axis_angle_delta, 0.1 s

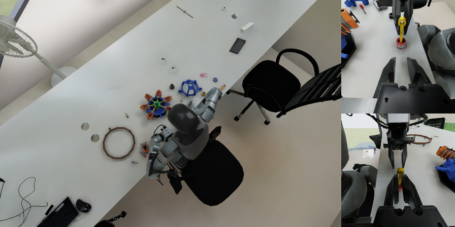R 100 -25 56, 12 94 -33, 99 -13 -1, 6. L 105 35 35, -7 -77 -64, -99 11 -2, 24. Camera -76 196 1235, 23 -20 -95, -68 -74 -1

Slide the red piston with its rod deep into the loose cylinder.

right position: 0.0 0.0 0.0; gripper: 0.0
left position: 0.5 1.8 2.9; rotation: 0.27 -0.57 -0.78 11.7; gripper: 2.4
